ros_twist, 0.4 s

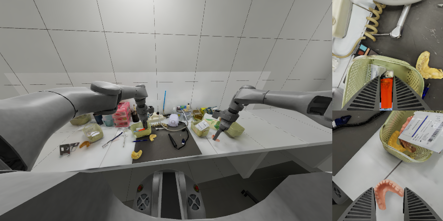R 304 -367 76, 11 14 -98, 76 -65 0, 59. L 424 209 60, 14 1 -99, -82 -56 -12, 24. Base. Camera -244 24 591, 88 0 -47, 0 -100 1

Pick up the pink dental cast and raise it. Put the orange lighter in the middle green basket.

right_twist: {linear: {x: 0.000, y: 0.000, z: 0.000}, angular: {x: 0.00, y: 0.00, z: 0.00}}
right_gripper: {position: 0.019}
left_twist: {linear: {x: -0.002, y: 0.004, z: -0.002}, angular: {x: 0.00, y: 0.00, z: 0.01}}
left_gripper: {position: 0.039}
cmd_vel: {linear: {x: 0.000, y: 0.000}, angular: {z: 0.000}}
